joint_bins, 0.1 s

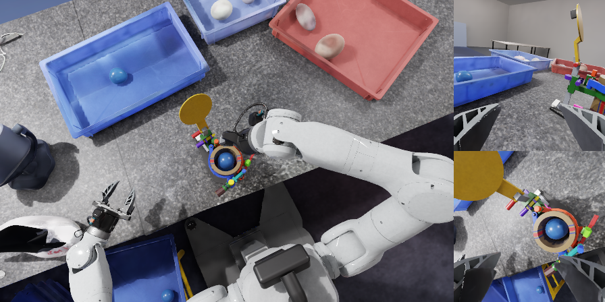R joints 74 -62 -52 -109 -129 11 -51, 392 -38 393, 30 32 -90, -49 -76 -43, 64. L joints 93 -9 -69 -79 -83 -16 -54, 459 354 201, 67 -73 -12, -71 -68 14, 64. Camera 191 77 1257, 22 -10 -97, -41 -91 0

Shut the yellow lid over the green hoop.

128 128 128 128 128 128 128 204 128 126 127 129 130 130 128 207
